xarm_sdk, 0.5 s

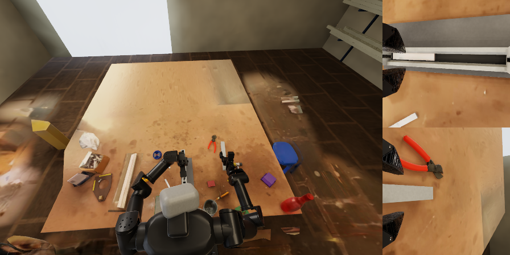R 607 -397 104, 89 -10 -45, -11 -99 0, 57. L 512 -6 86, 21 1 -98, -4 100 0, 21. Camera -49 -51 1307, 63 -3 -78, -6 -100 -1
right.set_servo_cartesian([607.3, -397.1, 103.9, -179.8, -63.1, -6.4])
right.set_gripper_position(525)
left.set_servo_cartesian([511.7, -5.8, 86.3, 180.0, 12.2, -177.5])
left.set_gripper_position(197)

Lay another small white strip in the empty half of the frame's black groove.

right.set_servo_cartesian([607.3, -397.1, 103.9, -179.7, -63.1, -6.5])
right.set_gripper_position(537)
left.set_servo_cartesian([436.2, 83.5, 81.1, 181.1, 4.3, -161.1])
left.set_gripper_position(247)
